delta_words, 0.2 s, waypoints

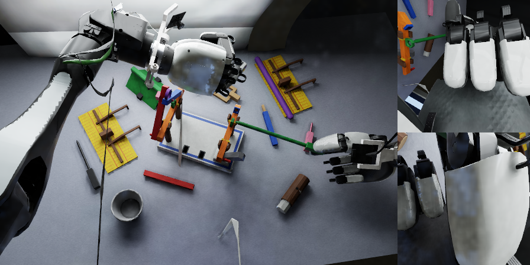R 238 634 239, -95 -1 33, 1 -100 0, 12, tips 24 91 78, 27 57 84, 23 74 8, 40 72 -2, 58 70 -13. L 37 544 402, 32 86 41, 87 -9 -48, 90, tips 30 -132 70, 34 -18 82, 15 -76 6, 30 -74 -6, 46 -72 -18. Camera 744, 0 92 40, 100 0 0

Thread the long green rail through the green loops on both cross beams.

R left 6 away 1 tipright 1 close 12t500500500i500500500 L open 6t500501500i500499500m500500500
